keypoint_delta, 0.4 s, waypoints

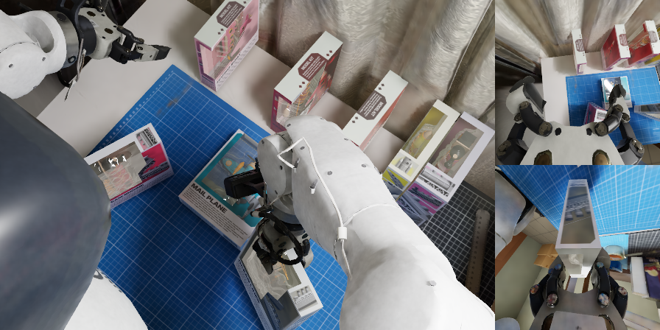R 52 913 156, -9 92 -38, 88 26 40, 41. L -168 772 500, 56 61 56, 71 0 -71, 120. Camera 1092, 0 94 33, 100 0 0

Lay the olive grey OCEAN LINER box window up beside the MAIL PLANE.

R515509529523490477490497496
